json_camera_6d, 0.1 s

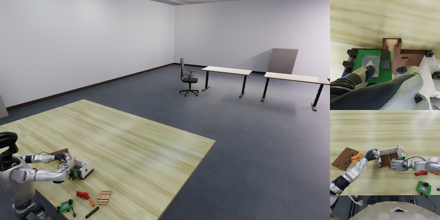R -761 491 1397, 22 60 77, -93 -11 35, 31, tips -3 74 135, -1 118 133, -11 81 87, -26 81 86, -39 85 77. L -819 425 1504, 85 53 -7, 33 -42 84, 34, tips 1 75 134, 0 123 135, 12 82 88, 27 82 88, 40 85 79. Camera 1109, 0 -91 -41
{"right": {"position": [-0.761, 0.491, 1.397], "rotation": [-0.294, 0.795, -0.530, -0.930, -0.110, 0.350], "gripper": 0.031, "thumb": [-0.003, 0.074, 0.135], "index": [-0.001, 0.118, 0.133], "middle": [-0.011, 0.081, 0.087], "ring": [-0.026, 0.081, 0.086], "little": [-0.039, 0.085, 0.077]}, "left": {"position": [-0.819, 0.425, 1.504], "rotation": [-0.415, 0.739, 0.530, 0.332, -0.419, 0.845], "gripper": 0.034, "thumb": [0.001, 0.075, 0.134], "index": [0.000, 0.123, 0.135], "middle": [0.012, 0.082, 0.088], "ring": [0.027, 0.082, 0.088], "little": [0.040, 0.085, 0.079]}}

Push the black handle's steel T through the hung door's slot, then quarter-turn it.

{"right": {"position": [-0.763, 0.488, 1.397], "rotation": [-0.296, 0.796, -0.528, -0.931, -0.116, 0.347], "gripper": 0.035, "thumb": [-0.003, 0.074, 0.135], "index": [-0.001, 0.118, 0.133], "middle": [-0.011, 0.081, 0.086], "ring": [-0.026, 0.081, 0.086], "little": [-0.039, 0.085, 0.077]}, "left": {"position": [-0.821, 0.426, 1.505], "rotation": [-0.422, 0.738, 0.526, 0.327, -0.417, 0.848], "gripper": 0.000, "thumb": [0.001, 0.075, 0.134], "index": [0.000, 0.123, 0.135], "middle": [0.012, 0.082, 0.088], "ring": [0.027, 0.082, 0.088], "little": [0.040, 0.086, 0.079]}}
